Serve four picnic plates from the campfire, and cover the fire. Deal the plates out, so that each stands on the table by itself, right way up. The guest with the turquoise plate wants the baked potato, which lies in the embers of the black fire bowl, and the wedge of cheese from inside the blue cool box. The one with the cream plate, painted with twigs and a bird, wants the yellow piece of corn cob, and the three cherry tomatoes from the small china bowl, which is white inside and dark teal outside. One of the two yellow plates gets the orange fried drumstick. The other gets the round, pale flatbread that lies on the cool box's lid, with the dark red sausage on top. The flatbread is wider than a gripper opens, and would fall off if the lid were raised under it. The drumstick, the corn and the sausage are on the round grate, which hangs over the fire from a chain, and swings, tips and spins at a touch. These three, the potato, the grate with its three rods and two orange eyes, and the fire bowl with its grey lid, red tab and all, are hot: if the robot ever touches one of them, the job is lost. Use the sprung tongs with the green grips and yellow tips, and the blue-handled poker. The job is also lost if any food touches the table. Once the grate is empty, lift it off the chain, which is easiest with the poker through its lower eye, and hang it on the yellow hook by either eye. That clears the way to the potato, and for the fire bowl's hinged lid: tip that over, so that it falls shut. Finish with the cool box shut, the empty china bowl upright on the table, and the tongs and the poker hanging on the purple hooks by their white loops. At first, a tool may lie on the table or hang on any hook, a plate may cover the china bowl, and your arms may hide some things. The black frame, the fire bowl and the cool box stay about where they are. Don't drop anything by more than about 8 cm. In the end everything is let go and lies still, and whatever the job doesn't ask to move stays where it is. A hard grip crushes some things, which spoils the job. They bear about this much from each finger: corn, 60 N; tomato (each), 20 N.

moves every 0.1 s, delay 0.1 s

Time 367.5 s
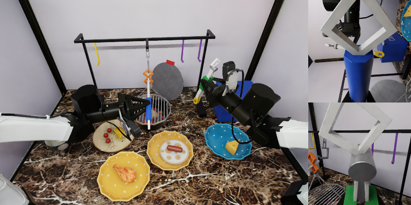C540 R543585382451485586587500550031 L493596362597497523500599513018

hold
hold
hold
hold
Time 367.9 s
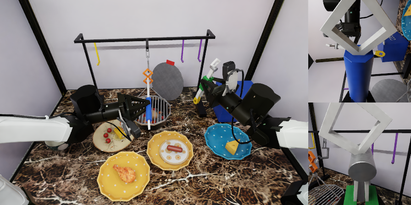C540 R543585382451485586587500550031 L493595362597497523500599514018

hold
hold
hold
hold
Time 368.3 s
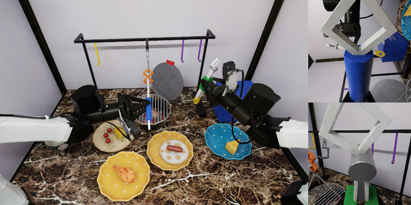C540 R543585382451485586587500550031 L493595362597497523500599514018

hold
hold
hold
hold
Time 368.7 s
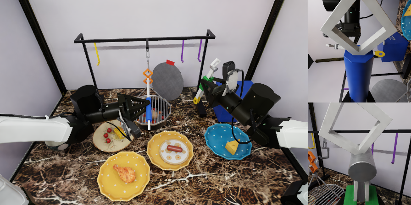C540 R543585382451485586587500550031 L493595362597497523500599514018

hold
hold
hold
hold
